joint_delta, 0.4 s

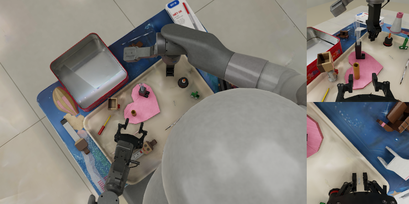R joints 11 13 -36 -71 -40 59 54, 332 -153 10, 1 0 -100, 82 -58 1, 13. L joints 19 26 37 -68 -6 -32 -14, 235 56 60, 59 -73 -35, -78 -62 0, 40. Camera 107 74 1241, 13 -9 -99, -59 -81 0

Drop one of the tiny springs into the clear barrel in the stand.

R502499500508501493503491 L500500500500500500500501
